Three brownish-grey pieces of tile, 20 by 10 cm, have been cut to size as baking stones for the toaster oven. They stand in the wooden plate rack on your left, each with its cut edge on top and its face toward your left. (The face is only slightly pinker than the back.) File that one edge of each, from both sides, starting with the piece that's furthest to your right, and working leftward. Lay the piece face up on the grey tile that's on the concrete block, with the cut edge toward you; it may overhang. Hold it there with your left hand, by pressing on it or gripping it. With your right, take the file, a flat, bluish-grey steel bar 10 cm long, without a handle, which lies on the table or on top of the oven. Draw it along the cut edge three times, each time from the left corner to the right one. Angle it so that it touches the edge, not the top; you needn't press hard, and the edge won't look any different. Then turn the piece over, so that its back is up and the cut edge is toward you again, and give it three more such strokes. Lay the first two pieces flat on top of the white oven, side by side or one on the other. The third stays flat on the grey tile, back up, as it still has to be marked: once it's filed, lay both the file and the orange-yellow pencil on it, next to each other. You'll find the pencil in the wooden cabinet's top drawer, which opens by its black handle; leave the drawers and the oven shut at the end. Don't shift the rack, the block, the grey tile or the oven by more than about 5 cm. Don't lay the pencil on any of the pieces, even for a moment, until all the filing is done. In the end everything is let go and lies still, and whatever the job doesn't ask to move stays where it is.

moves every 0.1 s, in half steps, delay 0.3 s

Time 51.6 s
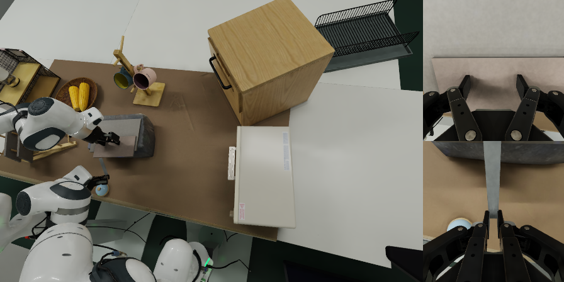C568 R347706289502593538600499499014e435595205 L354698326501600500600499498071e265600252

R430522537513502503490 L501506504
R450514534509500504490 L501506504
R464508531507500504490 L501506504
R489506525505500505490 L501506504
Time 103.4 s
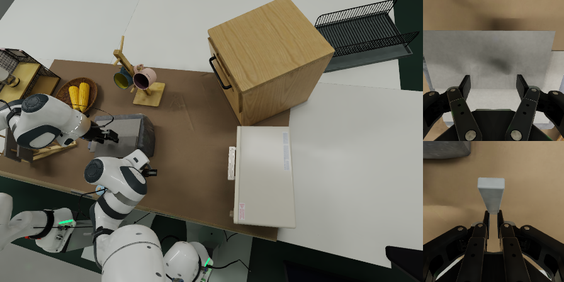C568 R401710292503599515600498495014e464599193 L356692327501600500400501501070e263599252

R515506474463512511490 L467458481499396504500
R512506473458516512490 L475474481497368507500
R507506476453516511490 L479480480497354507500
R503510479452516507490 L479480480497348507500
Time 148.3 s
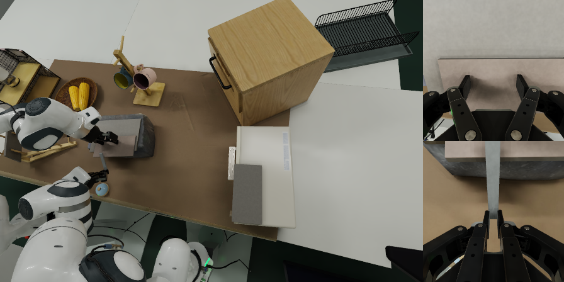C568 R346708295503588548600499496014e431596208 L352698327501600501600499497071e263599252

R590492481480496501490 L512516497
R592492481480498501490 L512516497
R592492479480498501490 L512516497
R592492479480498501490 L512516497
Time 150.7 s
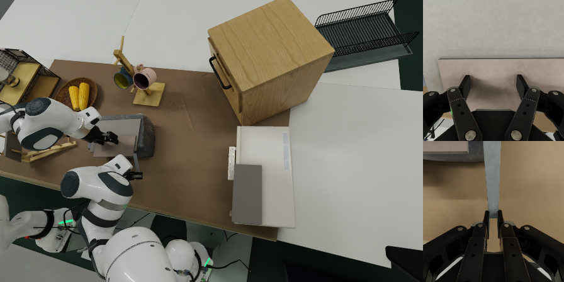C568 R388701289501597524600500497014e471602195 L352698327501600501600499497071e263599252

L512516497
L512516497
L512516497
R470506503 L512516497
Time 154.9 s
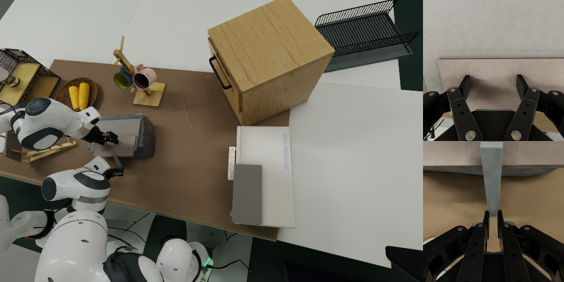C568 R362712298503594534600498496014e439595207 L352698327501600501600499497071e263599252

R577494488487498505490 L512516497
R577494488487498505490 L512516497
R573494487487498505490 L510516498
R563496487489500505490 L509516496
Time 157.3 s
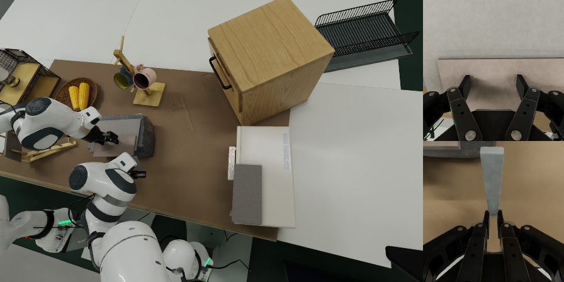C568 R389707291501598520600500498014e465600198 L352698327501600501600499498071e263599252

R418508511 L509516496
R409510515 L509516496
R404510518500502498490 L509516496
R391508519 L509516496
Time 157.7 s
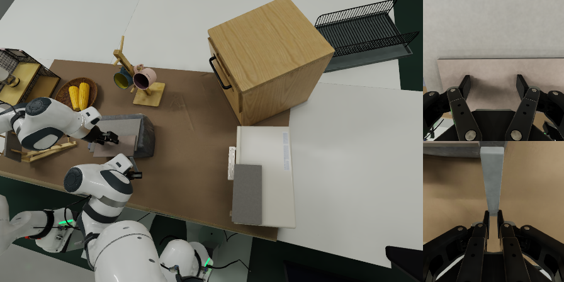C568 R383706290500598521600501499014e463599199 L352698327501600501600499498071e263599252

R411508516 L509516496
R408510519506504499490 L509516496
R404512520510504500490 L509516496
R392514521512504499490 L509516496
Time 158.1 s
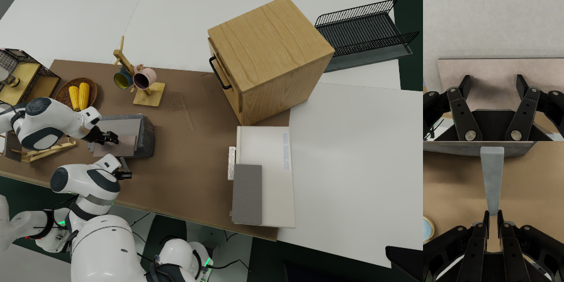C568 R371707291500598521600500499014e454597204 L352698327501600501600499498071e263599252

R411512516510504498490 L509516496
R409516523514504499490 L509516496
R404520530520502499490 L509516496
R397522534524502498490 L509516496
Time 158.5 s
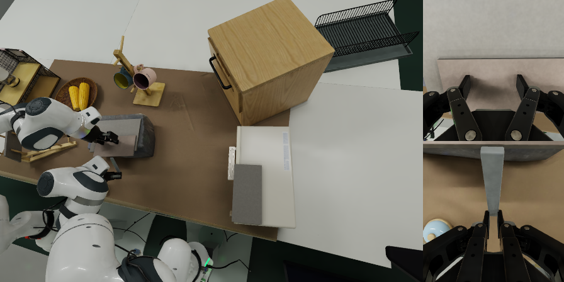C568 R360708292500597526600500499014e444596206 L352698327501600501600499498071e263599252

R413520531520502497490 L509516496
R410522537522502497490 L509516496
R408522546524502498490 L509516496
R410520548524502498490 L509516496
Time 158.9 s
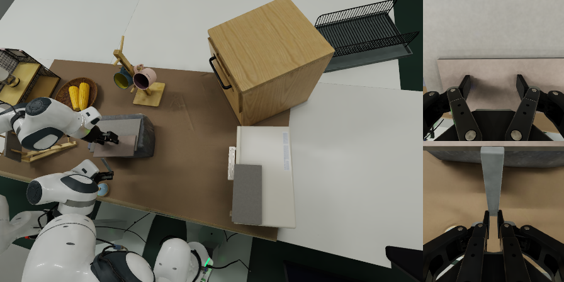C568 R348710294500594534600501498014e433596208 L352698327501600501600499498071e263599252

R426520542518502498490 L509516496
R439516537512502499490 L509516496
R458512532506502501490 L509516496
R472506529 L509516496
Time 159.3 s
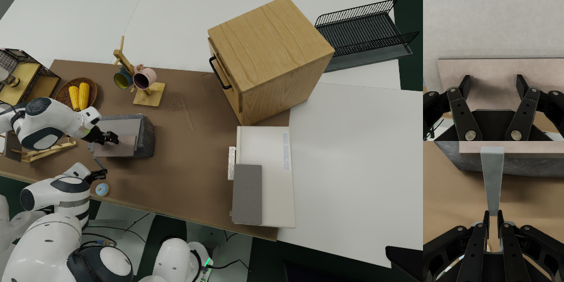C568 R338712297501590543600500498014e422597210 L352698327501600501600499498071e263599252

R497504523500500502490 L509516496
R518504523498500500490 L509516496
R541502517494500501490 L509516496
R558502509490498502490 L509516496
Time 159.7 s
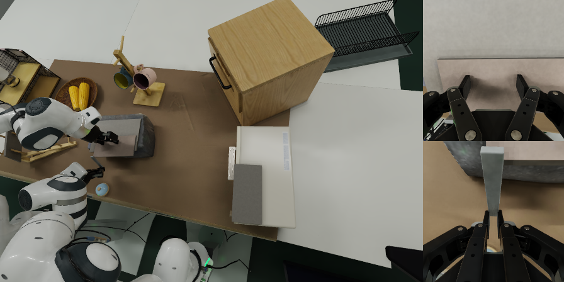C568 R334714300502589546600499498014e416599211 L352698327501600501600499498071e263599252

R574500501486498503490 L509516496
R583496497484498504490 L509516496
R585494493482498504490 L509516496
R583492487482498504490 L509516496
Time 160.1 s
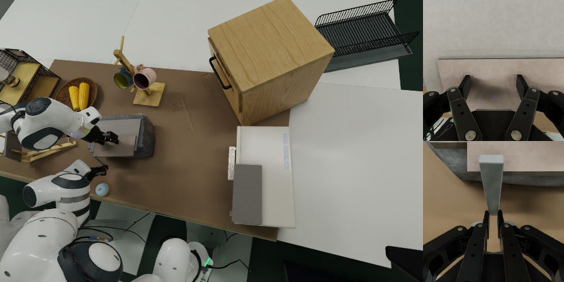C568 R338715303503589545600498497014e417599211 L352698327501600501600499498071e263599252

R581494485482498504490 L509516496
R580494483482498504490 L509516496
R580496481482498504490 L509516496
R582496481482498504490 L509516496
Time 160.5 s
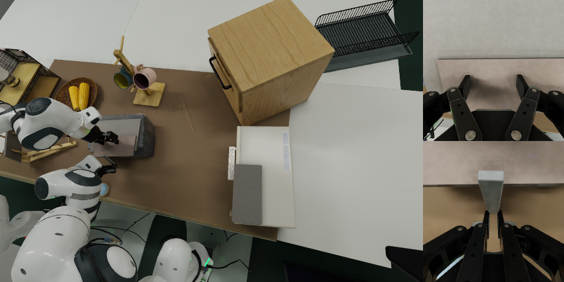C568 R350715303503592539600498496014e425597211 L352698327501600501600499498071e263599252

R581496479482498502490 L509516496
R581494479482498502490 L509516496
R581494479480498503490 L509516496
R579494479480498503490 L509516496
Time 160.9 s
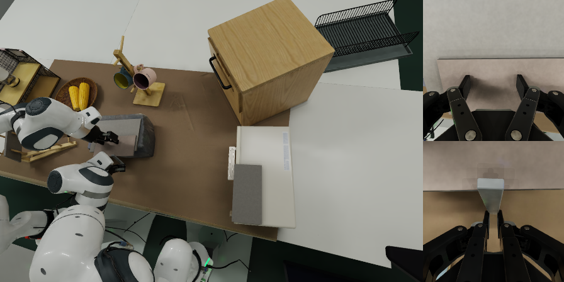C568 R362715303502594534600499496014e434596209 L352698327501600501600499498071e263599252

R579494479480498503490 L509516496
R579494479482496502490 L509516496
R573496479482496504490 L509516496
R563496479484498504490 L509516496
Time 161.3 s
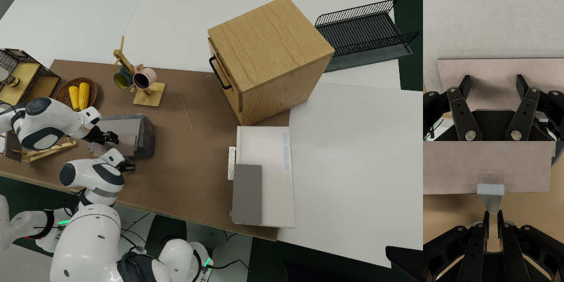C568 R374714302502596527600499496014e442596208 L353698327501600501600499498071e263600252

R553498480486498503490 L509516496
R533498482488498503490 L509516496
R519496477491496504490 L509516496
R510494473492496502490 L509516496
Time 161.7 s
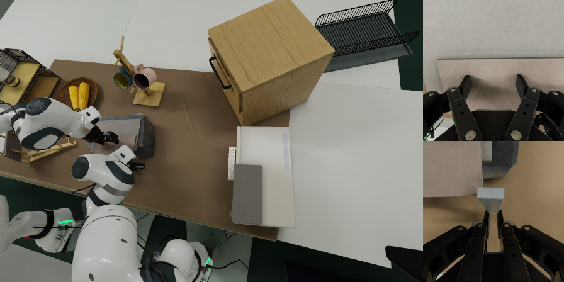C568 R385713301502598522600499496014e450596206 L353698327501600501600499498071e263600252

R507492470492498502490 L509516496
R507490470494498501490 L509516496
R505488470 L509516496
R508488472 L509516496
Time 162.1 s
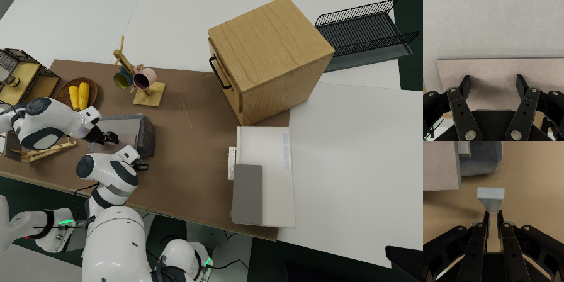C568 R388713299501598520600499496014e454597204 L353698327501600501600499498071e263600252

R508488473 L509516496
R510492479 L509516496
R507494484 L509516496
R507498488 L509516496
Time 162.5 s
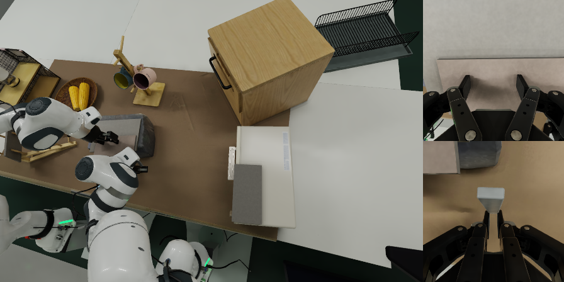C568 R388712296501598519600500497014e457597202 L353698327501600501600499498071e263600252

R506498490 L509516496
R506500492 L509516496
R504500493 L509516496
R505498495 L509516496
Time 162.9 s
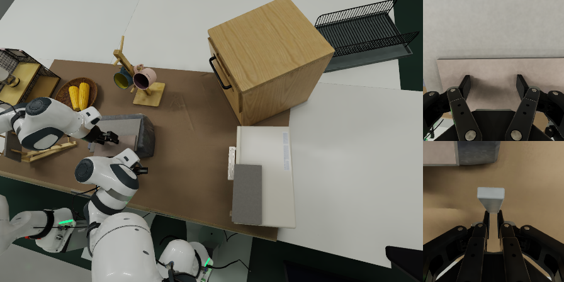C568 R388711295500598519600501498014e459598201 L353698327501600501600499498071e263600252

R503498495 L509516496
L509516496
L509516496
L509516496
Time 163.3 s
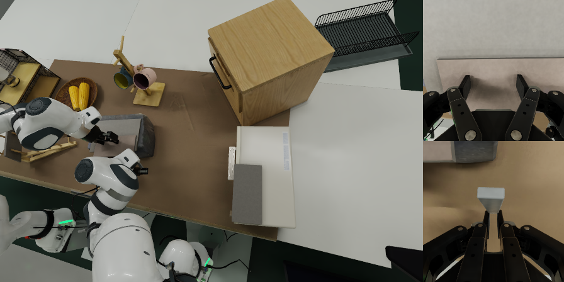C568 R389711294501598518600500497014e460598201 L353698327501600501600499498071e263600252

L509516496
L509516496
L509516496
R529496500 L509490494503504503500
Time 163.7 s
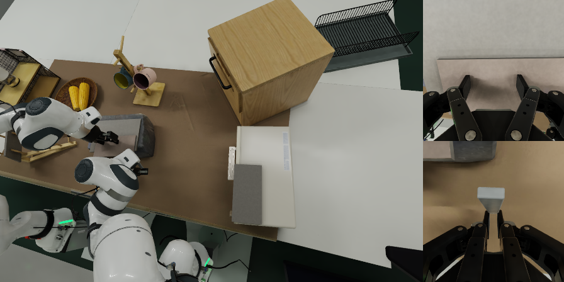C568 R389711294501598518600500497014e460598200 L353698327501600501600499498071e263600252

R557492499 L510466489507508503500
R582488497 L509442488509510504500
R586488482485504508490 L506436482522520505500
R583492466470506513490 L497438476532530507500
R560500457458508516490 L490448467539536507500
R537504455453510517490 L489462461543538507500
